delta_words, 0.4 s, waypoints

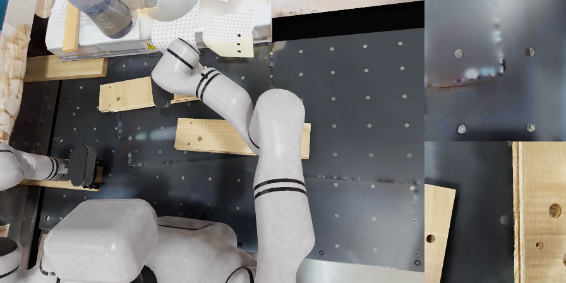R -203 735 313, -7 97 23, -6 -23 97, 20. L -563 735 68, -5 100 1, -8 1 -100, 50. Camera 752, -26 95 20, 96 26 0

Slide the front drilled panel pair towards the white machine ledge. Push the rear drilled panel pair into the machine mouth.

R right 23 up 45 near 13 tipnear 1 cw 1 open 3 L left 32 up 20 near 4 ccw 1 tipleft 1 close 1
